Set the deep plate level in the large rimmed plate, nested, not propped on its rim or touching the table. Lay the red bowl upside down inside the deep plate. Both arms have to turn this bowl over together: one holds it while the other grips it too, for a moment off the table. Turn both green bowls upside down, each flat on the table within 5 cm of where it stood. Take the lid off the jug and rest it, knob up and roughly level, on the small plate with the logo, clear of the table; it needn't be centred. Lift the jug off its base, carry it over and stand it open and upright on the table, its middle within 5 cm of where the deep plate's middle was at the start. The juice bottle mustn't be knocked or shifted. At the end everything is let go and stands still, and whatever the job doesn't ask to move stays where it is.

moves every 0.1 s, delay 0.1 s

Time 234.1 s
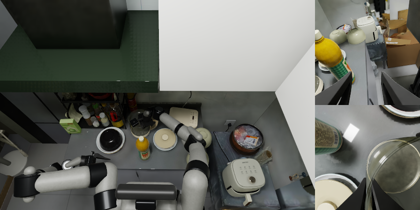C555 R467787399473594480446502584007e536714340 L429753331596529499493519402039e383675289

R499510500
R499509500
R498509500
R498510500
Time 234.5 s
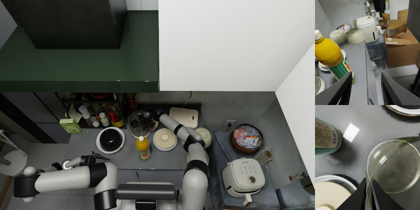C555 R467789399473594481446502584007e535715340 L429753331596529499493519402039e383675289

R499511500
R500513498
R501515496
R502517495
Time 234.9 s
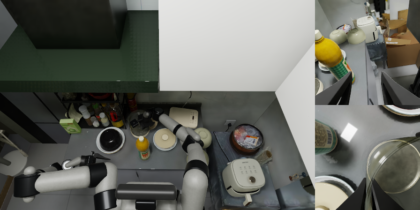C555 R466790401472594482446500584007e534716340 L429753331596529499493519402039e383675289

R503520494
R500500500500500500494
R500500500
R501502499
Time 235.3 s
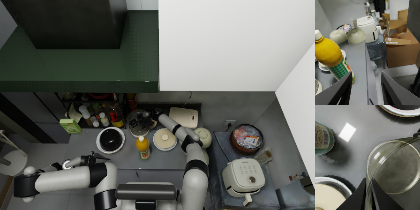C555 R465790401471594483446499584007e533716341 L429753331596529499493519402039e383675289

R501502499
R500502499
R500503499
R500504499
R501506499
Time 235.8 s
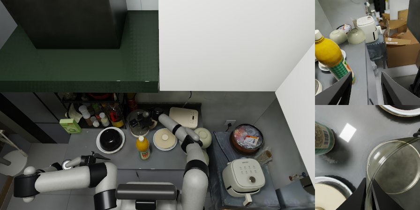C555 R465790402471594483446499584007e533716341 L429753331596529499493519402039e383675289

R501508498
R501510498
R501509498
R502509498
